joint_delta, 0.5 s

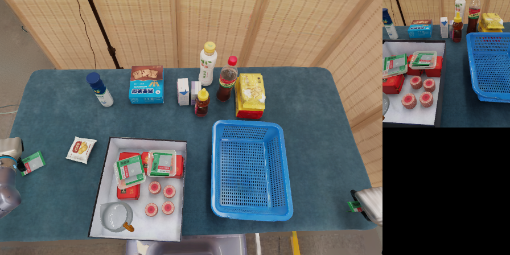R joints -1 -61 -5 -66 -95 68 -1, 202 -598 68, -1 0 -100, 99 15 -1, 3, tips -12 94 102, -34 108 130, -34 80 85, -48 80 71, -62 79 58. L joints -56 -80 15 -53 2 30 38, 496 533 54, -6 15 -99, 96 28 -2, 70, tips -6 80 131, 8 138 143, 19 78 94, 34 77 79, 51 79 68. Camera 199 -22 831, 41 -7 -91, -12 -99 2

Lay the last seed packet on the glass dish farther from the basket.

R500500500500500500500497t500500500 L505478504523491504504506t500501499m500500500
